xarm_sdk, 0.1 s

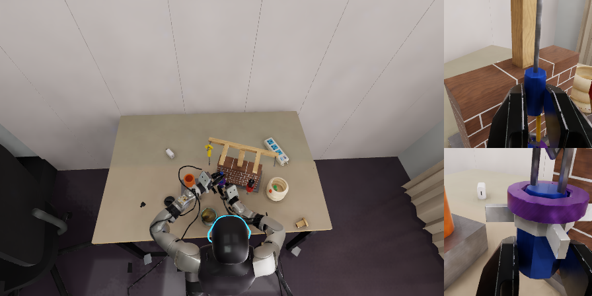R 379 31 98, 80 60 -9, 60 -80 -1, 30. L 374 30 215, 62 -78 1, -78 -62 0, 14. Camera -128 33 1189, 56 0 -83, 4 -100 3
right.set_servo_cartesian([378.7, 31.1, 98.1, -170.6, -85.0, 27.5])
right.set_gripper_position(311)
left.set_servo_cartesian([374.2, 29.7, 215.0, 18.5, -89.6, 110.2])
left.set_gripper_position(149)

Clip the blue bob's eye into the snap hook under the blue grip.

right.set_servo_cartesian([376.6, 32.8, 93.0, -173.7, -84.9, 30.5])
right.set_gripper_position(0)
left.set_servo_cartesian([373.9, 31.6, 216.4, 18.4, -89.6, 110.3])
left.set_gripper_position(0)
